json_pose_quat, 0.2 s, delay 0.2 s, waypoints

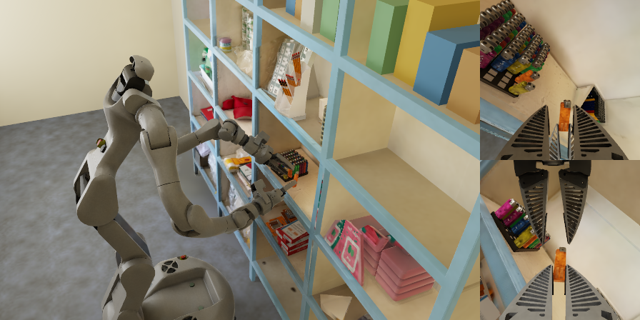R 608 -119 75, 91 41 -3, 29 -58 76, 22. L 616 -58 110, 71 -41 -57, 28 -57 77, 45. Base. Camera -184 -1477 1269, 30 77 -56, 93 -37 0
{"right": {"position": [0.608, -0.119, 0.075], "rotation": [0.155, 0.574, 0.432, 0.678], "gripper": 0.022}, "left": {"position": [0.616, -0.058, 0.110], "rotation": [0.353, 0.835, 0.297, 0.302], "gripper": 0.045}, "base": [0.000, 0.000, 0.000]}

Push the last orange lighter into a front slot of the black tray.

{"right": {"position": [0.603, -0.109, 0.084], "gripper": 0.012}, "left": {"position": [0.619, -0.063, 0.114], "gripper": 0.046}}
